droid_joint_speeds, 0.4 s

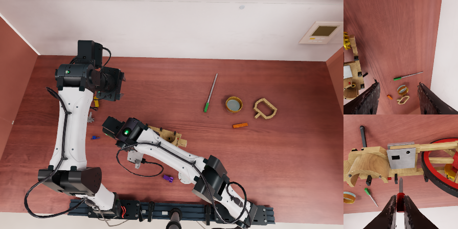R joints 62 131 128 -86 24 -98, 267 113 166, 35 -16 -92, 34 94 -4, 9. L joints 0 103 116 -79 13 -81, 406 213 299, 40 -23 -89, 88 -16 44, 43. Camera 47 17 934, 38 2 -93, 4 -100 -1

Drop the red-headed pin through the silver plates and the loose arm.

[0.09, 0.00, -0.23, 0.19, 0.15, -0.06, 1.00, 0.00, 0.00, 0.00, 0.00, 0.00, 0.00, 0.53]
